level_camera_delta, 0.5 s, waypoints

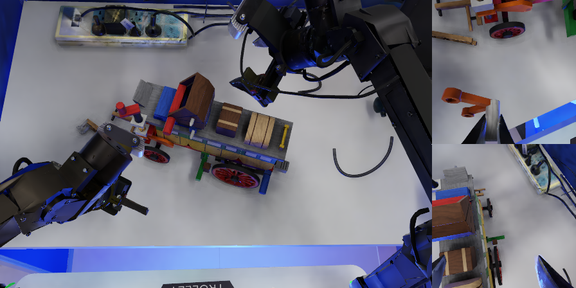R 87 580 383, -58 77 29, 46 1 89, 86. L -138 713 211, 11 93 36, 90 6 -43, 12. Camera 856, 5 92 38, 100 -6 0

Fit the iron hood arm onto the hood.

R500500500500500500501 L635445516564483467488
